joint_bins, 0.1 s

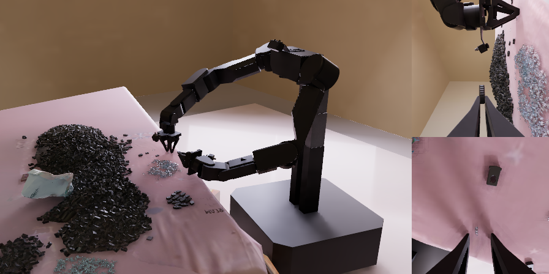R joints -64 29 88 -62 -76 -4 70, 529 -208 12, 0 0 -100, 51 -86 0, 26. L joints 32 -15 -39 52 -54 23 47, 547 38 85, 41 -90 12, 9 -9 -99, 6. Camera 1043 1681 791, -33 -88 -34, -94 35 0

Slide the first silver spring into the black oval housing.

128 128 128 128 128 128 128 68 128 128 128 128 128 128 128 0
